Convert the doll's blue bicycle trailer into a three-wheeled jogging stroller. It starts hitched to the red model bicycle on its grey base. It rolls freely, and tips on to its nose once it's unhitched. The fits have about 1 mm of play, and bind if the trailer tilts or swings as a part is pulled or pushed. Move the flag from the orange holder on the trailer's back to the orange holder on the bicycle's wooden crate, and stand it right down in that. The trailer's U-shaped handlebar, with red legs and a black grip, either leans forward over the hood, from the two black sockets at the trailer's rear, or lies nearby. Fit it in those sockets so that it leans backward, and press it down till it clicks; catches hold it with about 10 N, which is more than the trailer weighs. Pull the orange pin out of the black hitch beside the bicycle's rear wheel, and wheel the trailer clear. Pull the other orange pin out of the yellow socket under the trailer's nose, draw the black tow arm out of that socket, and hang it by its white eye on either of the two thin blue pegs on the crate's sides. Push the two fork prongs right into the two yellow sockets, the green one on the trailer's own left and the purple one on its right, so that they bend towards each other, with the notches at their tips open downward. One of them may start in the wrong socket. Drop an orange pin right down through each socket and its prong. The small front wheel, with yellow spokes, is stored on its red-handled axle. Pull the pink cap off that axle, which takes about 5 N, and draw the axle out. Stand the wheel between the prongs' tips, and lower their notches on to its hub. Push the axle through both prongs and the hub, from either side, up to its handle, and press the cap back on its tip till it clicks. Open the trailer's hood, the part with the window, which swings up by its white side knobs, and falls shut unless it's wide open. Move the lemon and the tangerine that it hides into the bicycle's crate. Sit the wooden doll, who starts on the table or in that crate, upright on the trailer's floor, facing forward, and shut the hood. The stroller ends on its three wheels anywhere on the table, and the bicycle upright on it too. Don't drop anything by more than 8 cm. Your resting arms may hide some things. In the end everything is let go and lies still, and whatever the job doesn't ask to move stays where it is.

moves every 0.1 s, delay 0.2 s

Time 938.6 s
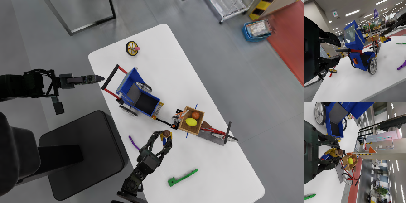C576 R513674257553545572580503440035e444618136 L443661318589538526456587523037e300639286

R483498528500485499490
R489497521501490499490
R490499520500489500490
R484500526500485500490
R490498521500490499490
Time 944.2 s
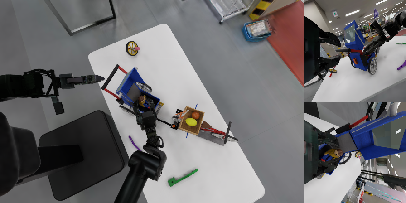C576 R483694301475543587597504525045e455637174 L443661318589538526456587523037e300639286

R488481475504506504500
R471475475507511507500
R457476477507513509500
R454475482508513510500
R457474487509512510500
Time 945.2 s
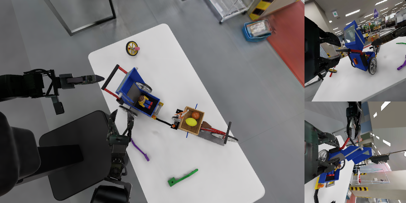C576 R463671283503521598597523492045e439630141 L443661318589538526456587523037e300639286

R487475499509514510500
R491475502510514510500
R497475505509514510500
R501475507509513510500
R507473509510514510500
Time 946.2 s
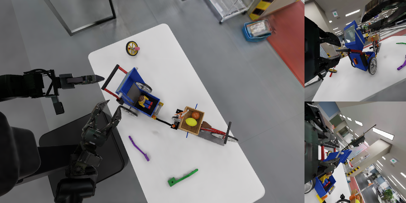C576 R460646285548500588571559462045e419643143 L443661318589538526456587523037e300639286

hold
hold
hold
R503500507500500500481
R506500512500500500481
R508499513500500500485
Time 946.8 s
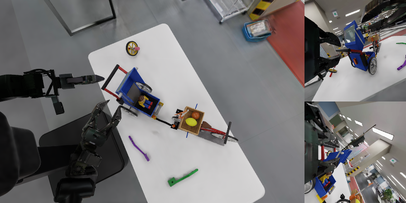C576 R461646286548500588571559461043e418644144 L443661318589538526456587523037e300639286

R506499507500500500494
R505499506
R504500507
R505499507
R505499507
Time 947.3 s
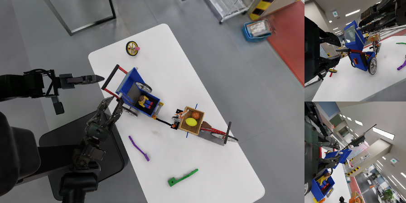C576 R463646290548500588571559461027e419647148 L443661318589538526456587523037e300639286

R504499507
R504499507
R503500504
R502500501
hold
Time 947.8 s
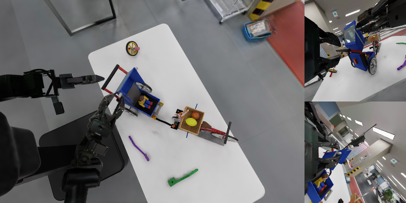C576 R465646293548500588571559461027e420649151 L443661318589538526456587523037e300639286

hold
hold
R507501497502500504487
R513502494503500506487
R522506488504501508490
R526511485506501511495
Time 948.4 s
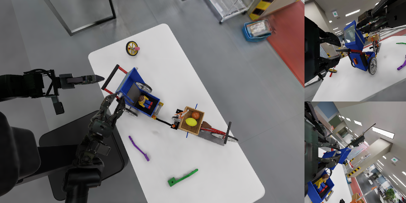C576 R467647293547500588569563463021e421648151 L443661318589538526456587523037e300639286

R528518484506501512500
R528522484506501513500
R523519487504501510500
R520522488504501510500
R520526488506500512500
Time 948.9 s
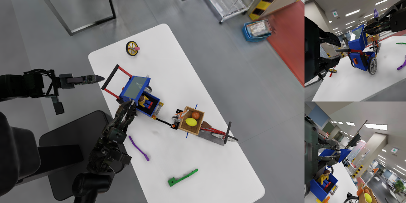C576 R479653287548500588554579471014e422646148 L443661318589538526456587523037e300639286

R517525489505501510500
R514527491505501510500
R512531493506500513500
R510530494504500511500
R507529496505500510500e491508509
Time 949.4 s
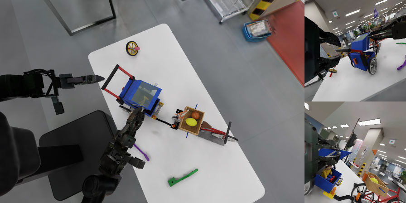C576 R487665282548500588536591481014e421647149 L443661318589538526456587523037e300639286

R505532498507501512500e490511513
R504531496505501511500
R499531499504500510500
R498528502505500510500
R496526503505500509500
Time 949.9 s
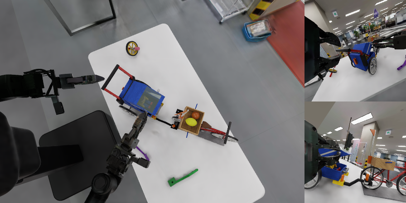C576 R490681280548500588517598491014e418650153 L443661318589538526456587523037e300639286

R498514501502500505500
R498511502502500504500
R497510503503500505500
R496512503502500505500
R496509502502500503500
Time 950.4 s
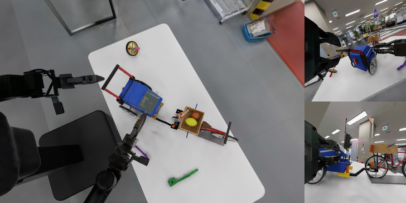C576 R489690281548500588505600497014e417652157 L443661318589538526456587523037e300639286

R498505502
R498504502501500502500
R498504502502500503500
R496505503502500503500
R496506503501500503500
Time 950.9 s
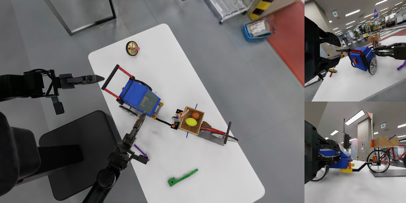C576 R488694281548501588500600499014e417653159 L443661318589538526456587523037e300639286

R497505502
R498503501
hold
hold
hold
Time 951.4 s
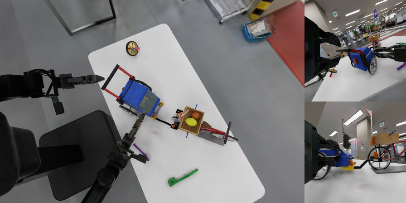C576 R486696282548501588496600501014e416654160 L443661318589538526456587523037e300639286

R499500501501500500511 L501501501505500506500
R499500501501500500511 L502501501509499512500
R494500487498499499509 L506495499509499512500e520520524
R490499472496499497500 L507493498509499511500e523521529
R492501475496500498500 L507494497507501506500
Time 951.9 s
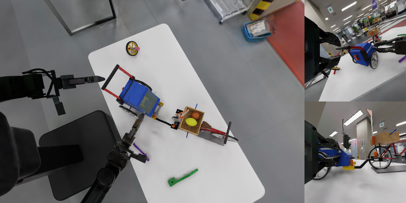C576 R486696281548500588496600502022e416654159 L443663319582547531444578529037e304643288

R501501485492500495500 L507494497506501506500
R510499490487499490500 L504498500509499512500
R516497490485499488500 L508494500510499512500e539523520
R517496493486499488500 L509494499510499511500e543521523
R518494495486498488500 L509495499511500512500
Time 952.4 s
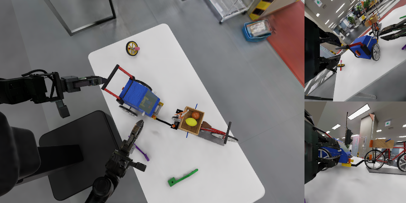C576 R486698272547510588507599485025e416649151 L444663319570558541429559538037e316652296

R517496495485498489500 L509496498511500512500
R518495495485499488500e510494496 L509495499510499512500
R517495496486499488500e509495497 L508497499510499512500
R517495495486498488500 L507496499506500506500
R518495495485498488500 L505498499
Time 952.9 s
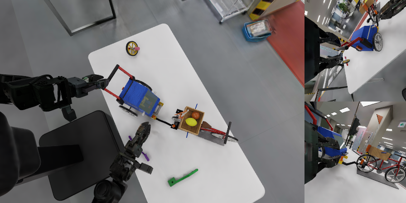C576 R494697269549525584527587459025e422645147 L446662319554565554417532545037e336660302

R517496496485498489500
R516496497486498489500
R517496496485498488500
R516496496485498488500
R517495496486498488500
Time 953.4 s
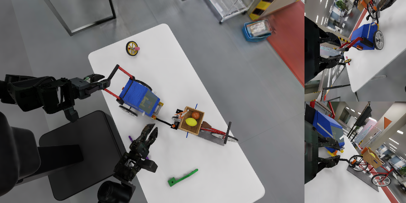C576 R503697266553537576544565438025e429642146 L447662319552564556416528546037e342661302

R517495496485498488500
R517496495485498488500
R517495496486498488500e510498505
R515496496486499490500e508499505
R513495498489499491500
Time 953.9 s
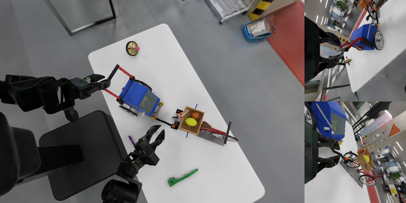C576 R510696264559545567556537426025e435639147 L447662319552564556416528546037e342661302

R511493500492499492500
R505498500496499496500
R504497501496499497500
R506498499494499496500
R508496499494499495500
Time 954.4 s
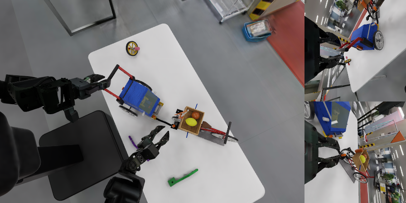C576 R516696262564549560561515422025e438638149 L447662319552564556416528546037e342661302

R508497499494499495500
R506498499495500495500
R504498500497500497500
hold
R501498501
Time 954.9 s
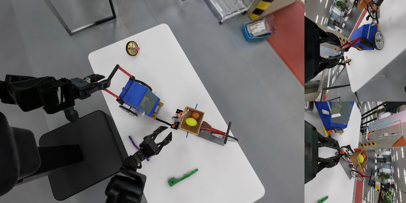C576 R519695261568550555562501422025e441638151 L447662319552564556416528546037e342661302

hold
hold
R505502504 L504503503
R509505508 L507506507
R510506508 L508507509500498500500
R509505507 L506506508
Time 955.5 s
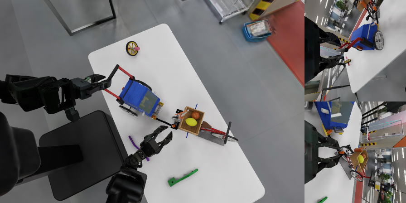C576 R521696262568550554562500422025e442638152 L448662319552564556416528546037e343661302

R508504506 L505505506
R505502503 L503502504
R504502503 L501501502
R504502504
R505502505
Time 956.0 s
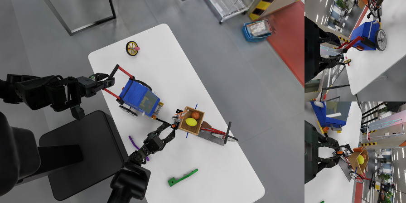C576 R524699264568550554562500422025e443640156 L451665322551564557415528545037e344661302

R506502504
R505502503
R502500502
Le501499505
Le501499505
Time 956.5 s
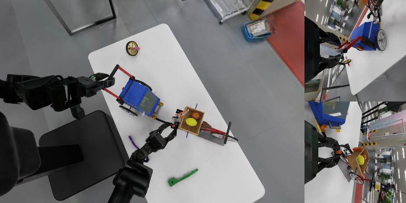C576 R526700266568550554562500422025e444641159 L451665322551564557415528545037e344661302

hold
hold
R500499501500500500475 L500500500500500501463
R500499500500500500475 L500500500500500501463
R500500500500500500482 L500499501500500500473
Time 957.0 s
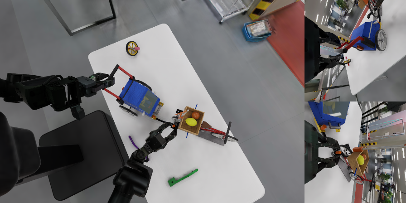C576 R526700266568550554562500422021e444641159 L451665322551564557415528545033e344661304

R500500500500500500488 L500499501500500500485
R500500500500500500488 L500499501500500500485
R500500500500500500488 L500499500500500500485
hold
hold
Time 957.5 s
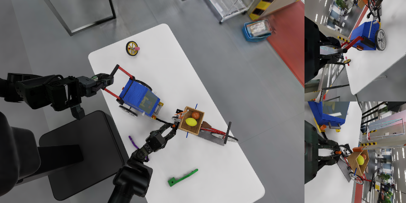C576 R526700266568550554562500422012e444641159 L451665322551565557415527545016e345661304

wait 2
R500497500
R500495500
R500490500
R500487500
R500485501
R500485500
R501490500
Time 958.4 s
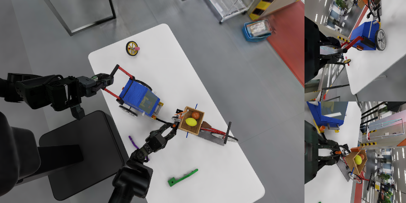C576 R526696266568550554562500422012e444640158 L451665322551565557415527545016e345661304

R502496499
hold
hold
R496497495 L495502503500500498490
R491493491 L490504506499500497490
R487492489 L484505510499500498490
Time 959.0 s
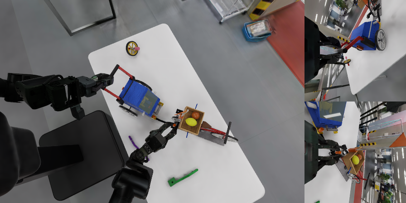C576 R526693266568550554563500422012e445639157 L451665322551565557415528545016e343661304

R486492489 L481506511499500498490
R491496493 L474507515498501497490
R496500498 L469508519498501498490
R499502500 L481509521499508499490
L496508521499515500490
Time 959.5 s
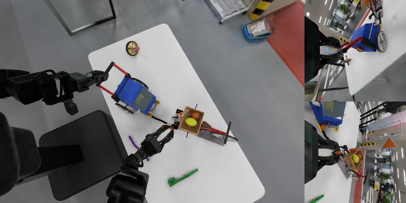C576 R521689262568550554563500422012e444636151 L443666327557562554418535546016e328655309

L503507522500517501490
L507506523501517500490
L509506523501517500490
L509507523500517501490
L511507522500517501490
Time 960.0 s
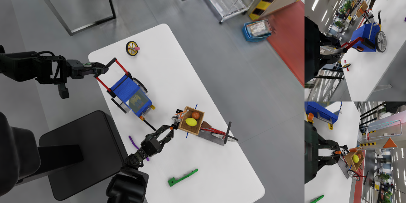C576 R521689262568550554562500422012e444636151 L445667335572561533436540566016e315640327

L512507521500517501490
L514507519500517501490
L516507518500517501490
L518507516500517501490
L518507515499517501490
